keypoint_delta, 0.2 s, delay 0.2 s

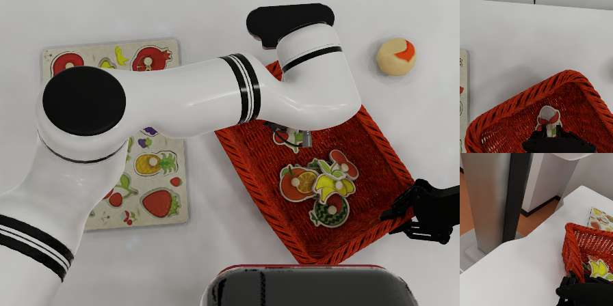R 214 771 34, -72 67 -19, -50 -31 81, 14. L 81 805 177, 1 100 1, 100 -1 0, 21. Camera 851, -2 99 17, 100 2 0

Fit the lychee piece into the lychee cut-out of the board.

R500500500498498504502501497 L500511498495500502504500502
